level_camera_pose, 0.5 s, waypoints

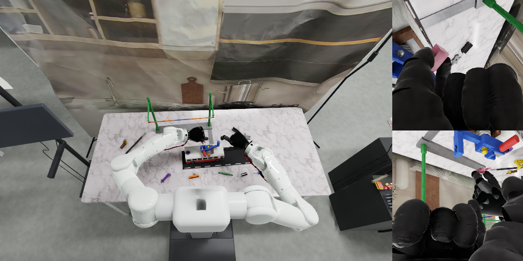R 145 1121 593, -73 69 -5, 27 23 -93, 45, tips -9 -133 203, -14 -177 193, -12 -132 120, 20 -127 119, 24 -145 107. L 9 1212 671, 25 97 -5, 84 -19 51, 12, tips -6 147 204, -2 160 189, -15 134 118, 3 130 110, 11 131 104. Camera 1382, -2 85 52, 100 2 0
R536780398427569495527523407045t500500500i500500500m500500500r500500500l500500500 L502803418525597495584481551012t500500500i500500500m500500500r500500500l500500500

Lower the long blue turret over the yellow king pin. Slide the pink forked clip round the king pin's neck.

R536780398428569495528523407048 L507808425503600498595497530000
